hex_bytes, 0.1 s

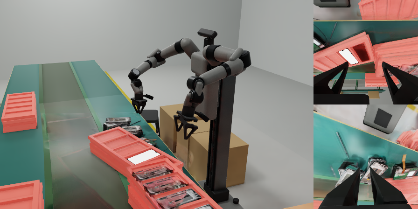R -118 742 1883, -2 100 -5, 64 -3 -77, 25. L 118 611 1286, -24 97 -9, 34 -1 -94, 89. Camera 860, 0 34 94, 100 0 0

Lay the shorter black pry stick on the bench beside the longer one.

8516BF81481E805743B4F80080080080080080002E
